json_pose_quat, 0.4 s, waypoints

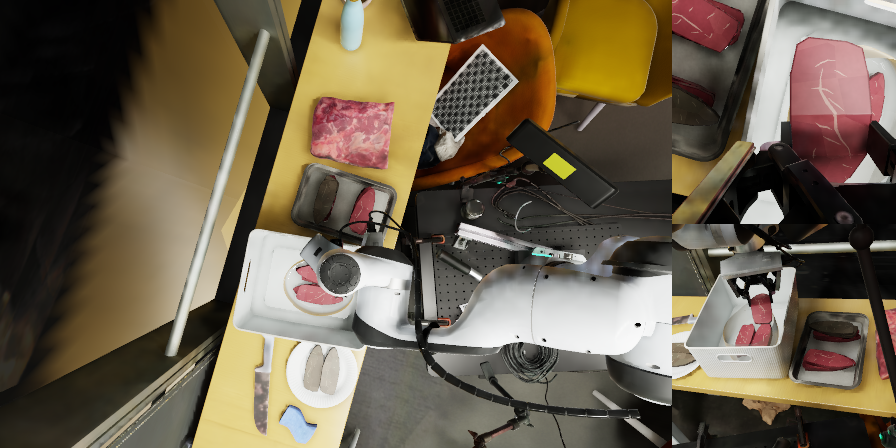R 604 -60 225, 0 5 -100, -6 100 5, 56. Camera 603 -141 1175, 0 -3 -100, -100 2 0
{"arm": {"position": [0.604, -0.060, 0.225], "rotation": [0.003, -0.029, 0.999, 0.026], "gripper": 0.056}}

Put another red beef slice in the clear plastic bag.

{"arm": {"position": [0.667, 0.030, 0.112], "rotation": [0.008, 0.099, 0.990, 0.104], "gripper": 0.035}}
